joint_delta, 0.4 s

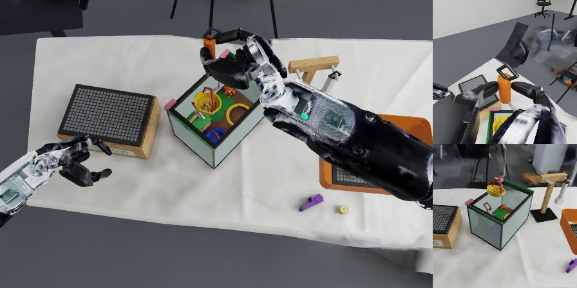R joints -91 -45 63 -91 -94 41 -41, 457 30 366, 53 78 -34, 82 -57 -4, 15, tips 20 5 147, 12 46 144, 0 30 93, -13 21 91, -33 33 92. L joints -20 77 -31 -110 20 40 -25, 334 236 108, 20 -74 -64, 96 26 0, 32, tips 19 10 148, 29 64 138, 28 31 78, 40 30 74, 52 31 72. Camera 143 -19 770, 37 5 -93, 12 -99 0

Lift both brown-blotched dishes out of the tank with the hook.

R484479556555488462506485t500500500 L500500500500500500500504t500501500i500499500
